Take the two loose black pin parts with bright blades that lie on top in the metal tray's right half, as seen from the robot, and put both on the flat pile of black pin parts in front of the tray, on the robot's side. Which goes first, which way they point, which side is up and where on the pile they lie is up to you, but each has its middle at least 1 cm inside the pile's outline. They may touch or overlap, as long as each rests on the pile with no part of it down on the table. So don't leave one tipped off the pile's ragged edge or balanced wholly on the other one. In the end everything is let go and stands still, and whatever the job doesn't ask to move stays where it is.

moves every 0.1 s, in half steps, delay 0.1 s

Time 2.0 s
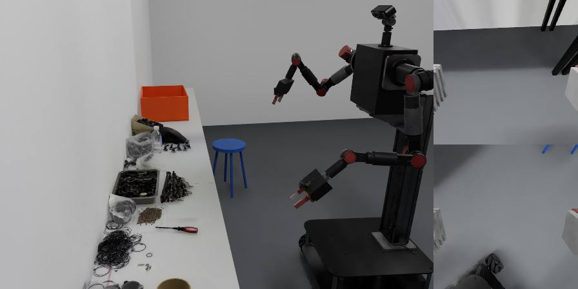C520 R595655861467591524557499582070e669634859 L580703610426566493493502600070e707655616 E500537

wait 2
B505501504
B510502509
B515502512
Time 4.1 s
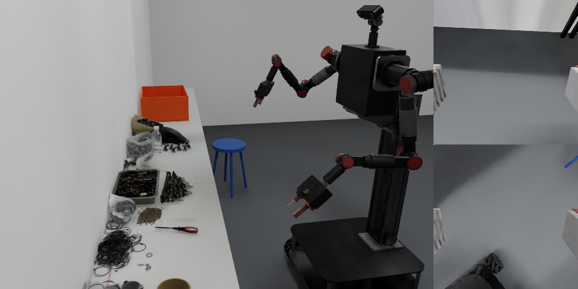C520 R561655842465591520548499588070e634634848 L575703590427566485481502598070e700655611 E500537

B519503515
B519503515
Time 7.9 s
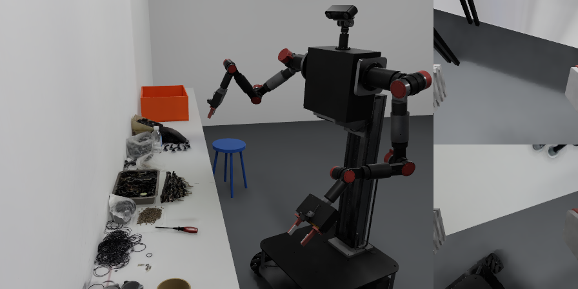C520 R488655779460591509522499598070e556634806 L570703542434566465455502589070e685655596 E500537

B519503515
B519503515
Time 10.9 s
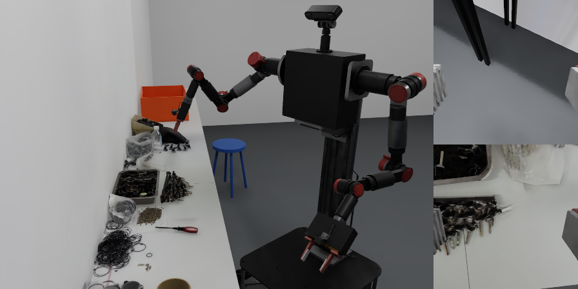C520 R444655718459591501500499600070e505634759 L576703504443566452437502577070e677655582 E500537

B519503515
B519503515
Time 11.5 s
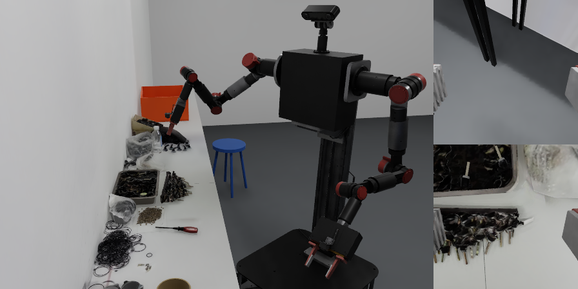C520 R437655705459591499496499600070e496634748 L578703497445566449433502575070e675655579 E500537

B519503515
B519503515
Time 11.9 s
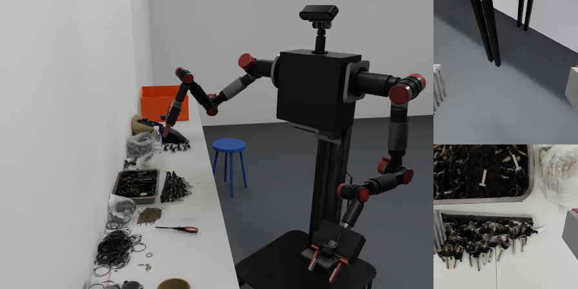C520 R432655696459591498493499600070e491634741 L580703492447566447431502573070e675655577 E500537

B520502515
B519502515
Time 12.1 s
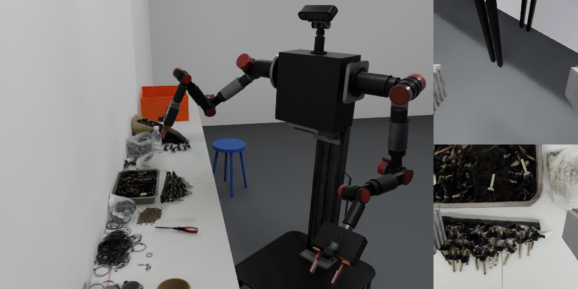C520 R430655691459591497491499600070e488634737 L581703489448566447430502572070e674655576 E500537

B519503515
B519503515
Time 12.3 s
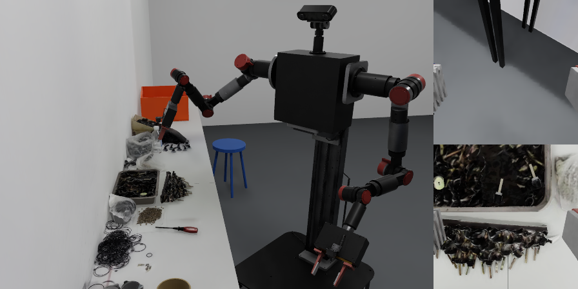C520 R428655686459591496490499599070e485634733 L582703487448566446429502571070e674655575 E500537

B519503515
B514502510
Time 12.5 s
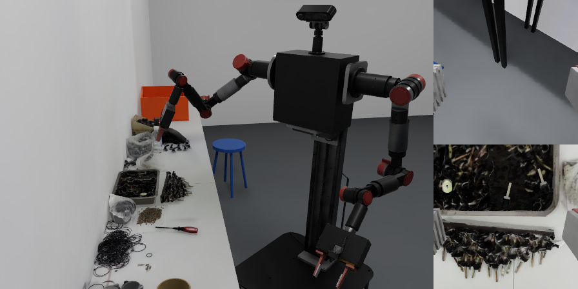C520 R426655682459591496488499599070e482634729 L583703485449566445428502569070e673655574 E500537

B509501506
hold
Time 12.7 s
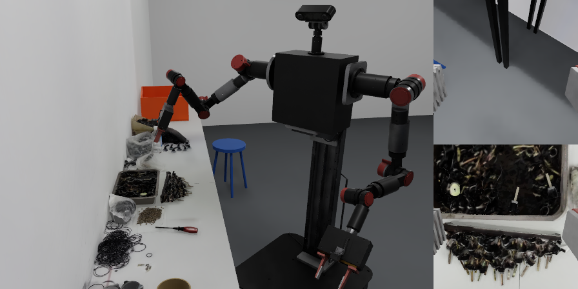C520 R425655678460591495487499599070e480634726 L584703483450566445427502569070e673655573 E500537

hold
hold
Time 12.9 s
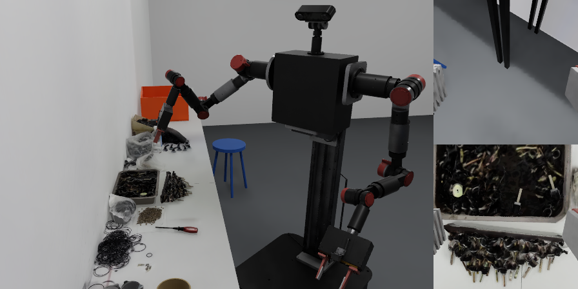C520 R424655677460591495487499599070e480634725 L584703482450566444427502568070e673655573 E500537

hold
R496510498499502499500e503502500
R480538497496508496500e510510496
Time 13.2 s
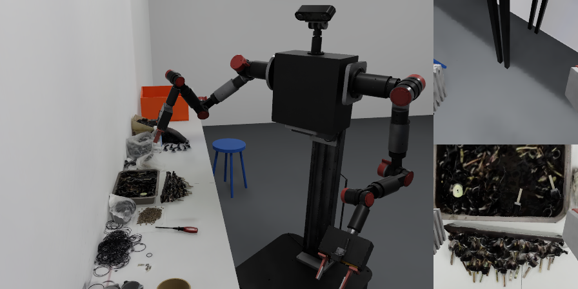C520 R424655677460591495487500599070e480634725 L584703482450566444427502568070e673655573 E500537

R463574499495516491500e520518489
R457610504496520487500e527524485
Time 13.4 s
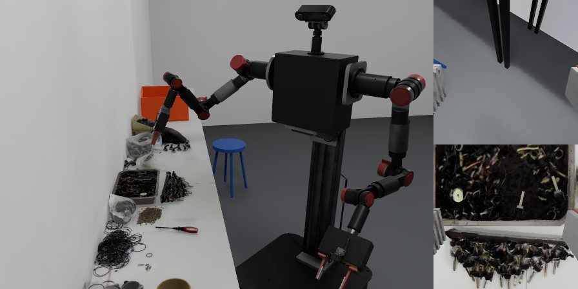C520 R421660676461592495491502600070e481635724 L584703482450566444427502568070e673655573 E500537

R461636511498522486500e532526484
R474650522500520486500e533526486
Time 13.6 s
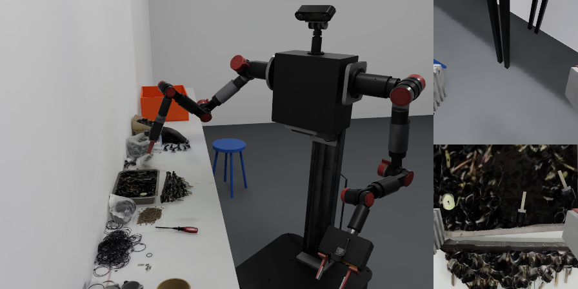C520 R416672677465594496499504600070e484638723 L584703482450566444427502568070e673655573 E500537

R492646529505518487500e532524487
R503622530506514489500e526518490
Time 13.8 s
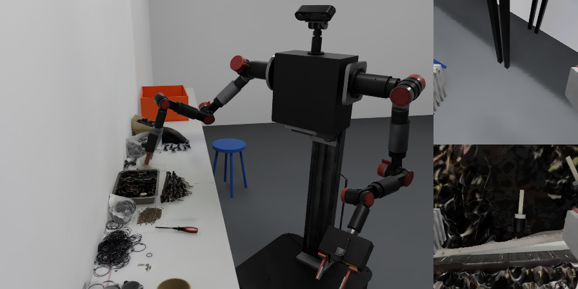C520 R413688679470595499507503600070e487640722 L584703482450566444427502568070e673655573 E500537

R506578519504508493500e517512492
R504530507e507504496
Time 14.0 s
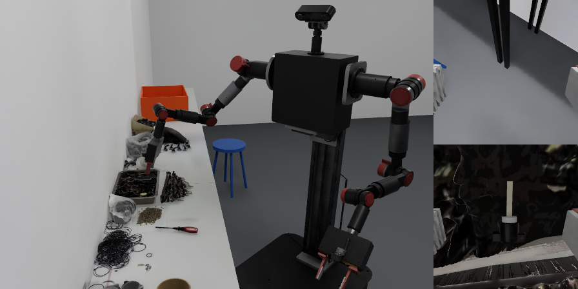C520 R414699682473596503511500599070e490642721 L584703482450566444427502568070e673655573 E500537

R501504501
hold
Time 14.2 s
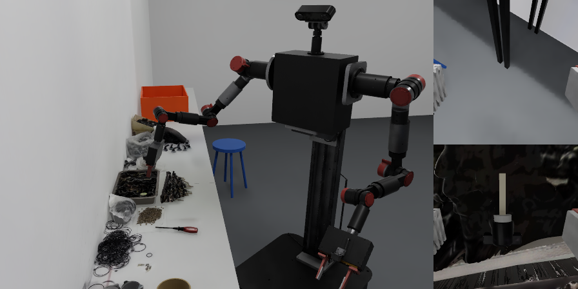C520 R415702683474597504512499599070e490643721 L584703482450566444427502568070e673655573 E500537

hold
hold
R500508500500500500466
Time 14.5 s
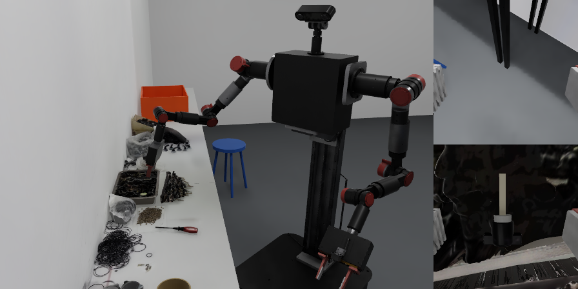C520 R415702683474597504512499599070e490643721 L584703482450566444427502568070e673655573 E500537

R501514499500500500465
R501516499500500500475
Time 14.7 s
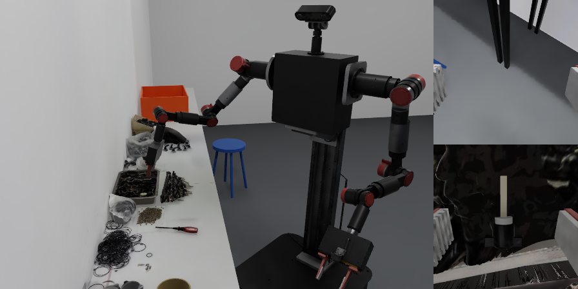C520 R414702683474596503512500599055e491643720 L584703482450566444427502568070e673655573 E500537

R501518499500500500487
R501518499500500500495
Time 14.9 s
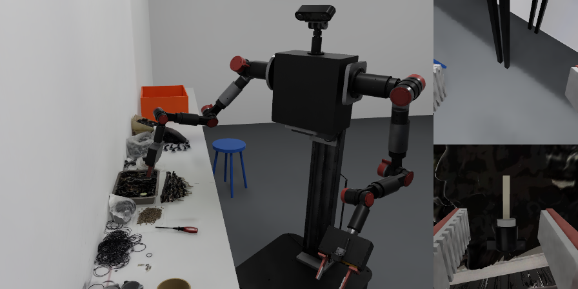C520 R414704683473596503512500599040e491643720 L584703482450566444427502568070e673655573 E500537

R501516499
R500518500
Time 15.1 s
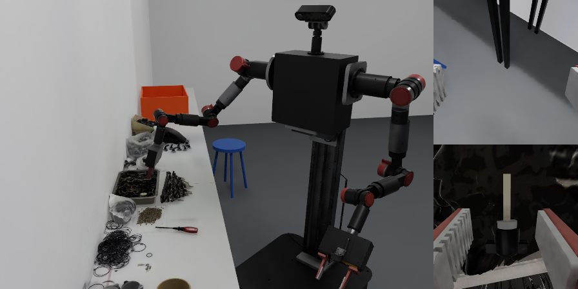C520 R414706682473596503512500599037e491643720 L584703482450566444427502568070e673655573 E500537

R500522500
R500520500
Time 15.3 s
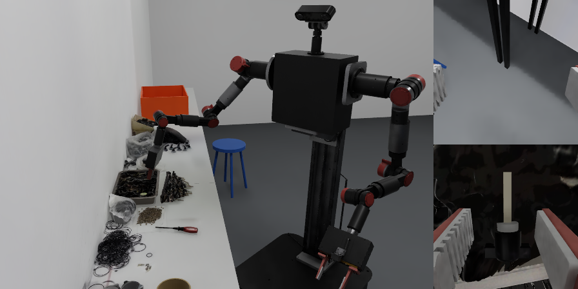C520 R414708682473596503512500599037e492643720 L584703482450566444427502568070e673655573 E500537

R501516501
R500510500
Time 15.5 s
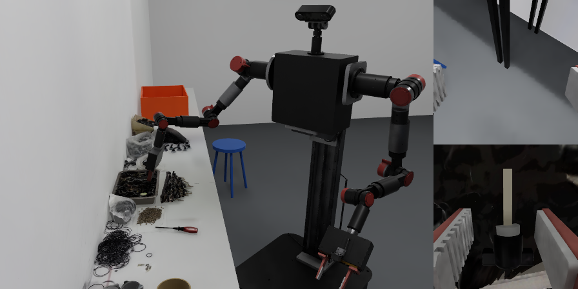C520 R414710682473596503513501599037e492644720 L584703482450566444427502568070e673655573 E500537

R500506500
R500502500500498500463
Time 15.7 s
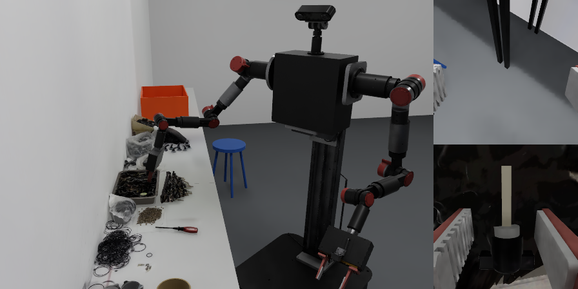C520 R414711683474596503513500599036e492644720 L584703482450566444427502568070e673655573 E500537

R500502500500498500463
R499500501500500500473
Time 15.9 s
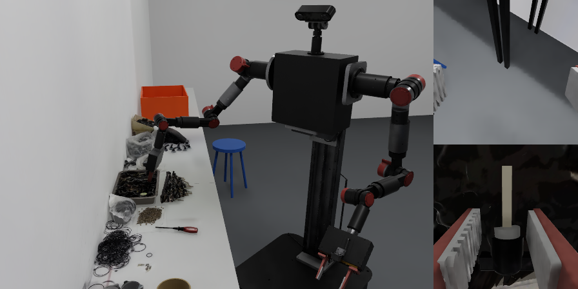C520 R414711682473596503512500599022e492644720 L584703482450566444427502568070e673655573 E500537

R500500500500500500483
R500500500500500500483
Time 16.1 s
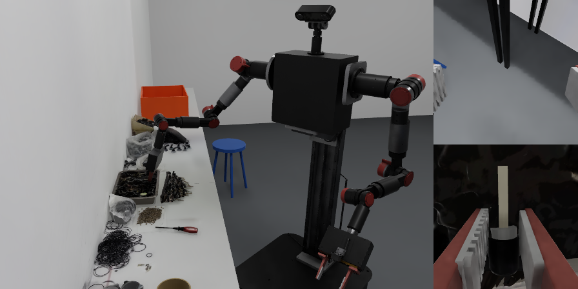C520 R414711682473596503512500599017e492644720 L584703482450566444427502568070e673655573 E500537

R500500500500500500483
R500494500
R500486500
R500478500
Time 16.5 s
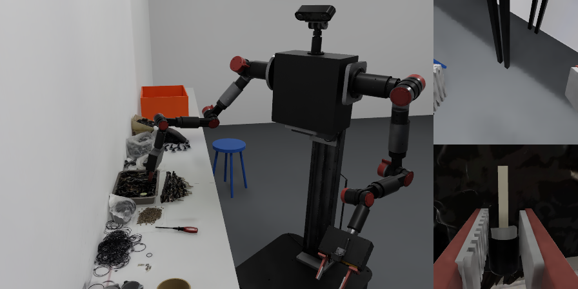C520 R414710682474596503512500599017e492644720 L584703482450566444427502568070e673655573 E500537

R501474501
R503472500
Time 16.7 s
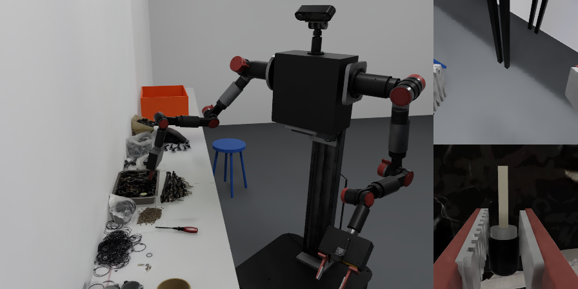C520 R415708682474596503511500599017e492644720 L584703482450566444427502568070e673655573 E500537

R504472499
R506474497
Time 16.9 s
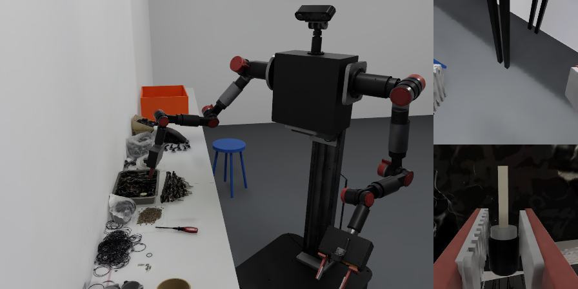C520 R415705682474597503511500599017e492643720 L584703482450566444427502568070e673655573 E500537

R509474497
R510474496
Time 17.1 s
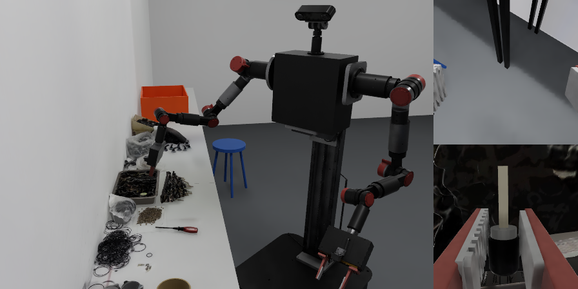C520 R416703682474596503511500599017e492643721 L584703482450566444427502568070e673655573 E500537

R511476498
R507486499
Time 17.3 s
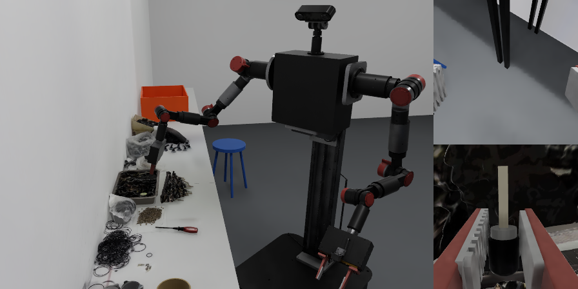C520 R417700682474596503511500599017e491643721 L584703482450566444427502568070e673655573 E500537

R500496500
hold
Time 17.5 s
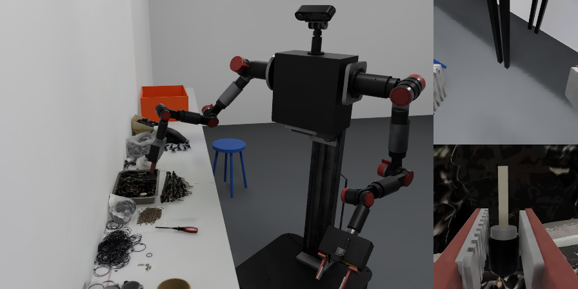C520 R418698681474596503511500599017e491643721 L584703482450566444427502568070e673655573 E500537

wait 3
R535512479e519512494
R610532433503500500490e563536479
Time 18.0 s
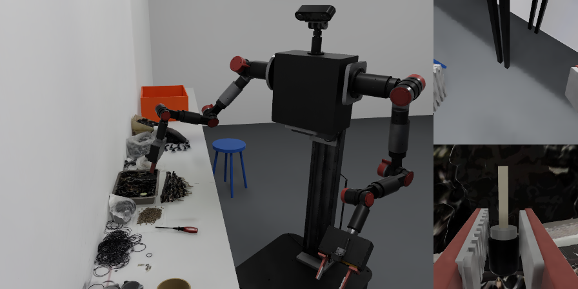C520 R418699681473596503512500599017e493644721 L584703482450566444427502568070e673655573 E500537

R670540401e596548468
R647526417499500499490e583536474
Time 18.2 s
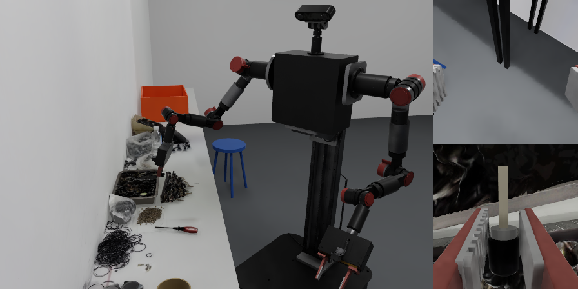C520 R432702673473596504513499599017e499647719 L584703482450566444427502568070e673655573 E500537

R568510464e540514490
R514502495
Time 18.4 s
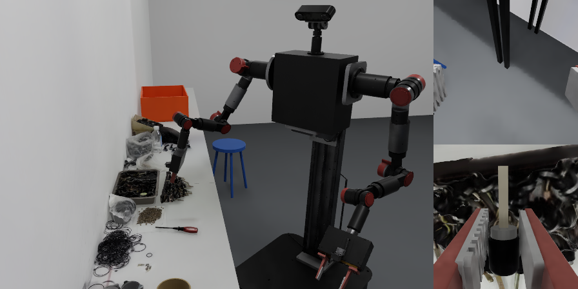C520 R446705666474597504512499599017e507651716 L584703482450566444427502568070e673655573 E500537

hold
hold
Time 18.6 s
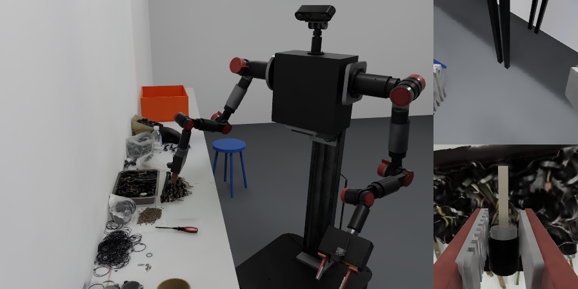C520 R446705666474597504512499599017e508651716 L584703482450566444427502568070e673655573 E500537

hold
R499510499
R499522499
R499526501
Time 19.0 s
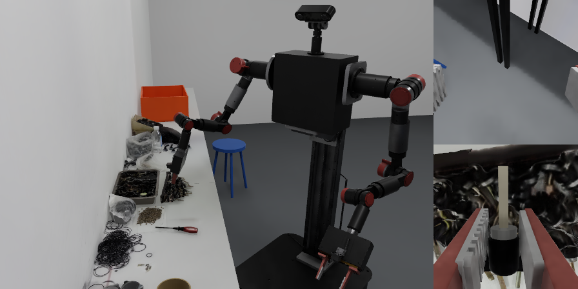C520 R446706665474596503513500599017e508651716 L584703482450566444427502568070e673655573 E500537

R499528501499498499490
R499528499
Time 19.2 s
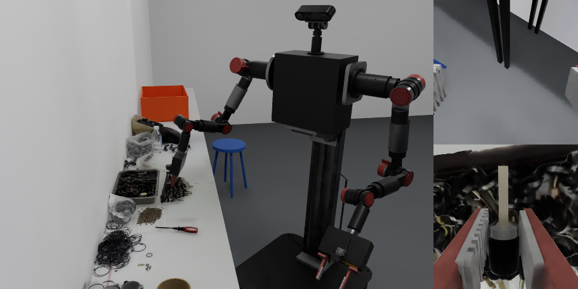C520 R445709665474596503513500599017e508651716 L584703482450566444427502568070e673655573 E500537

R499526499
R500522500
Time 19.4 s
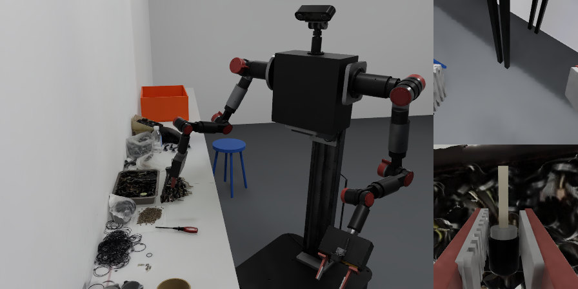C520 R445711665474597502512501599017e509651716 L584703482450566444427502568070e673655573 E500537

R501518501
R500512500
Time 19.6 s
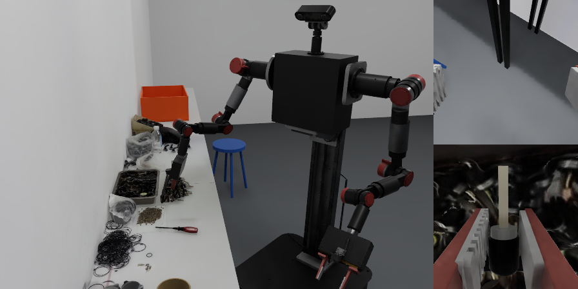C520 R445714665474597502512501599017e509651716 L584703482450566444427502568070e673655573 E500537

R500506500
R500502500499500501519
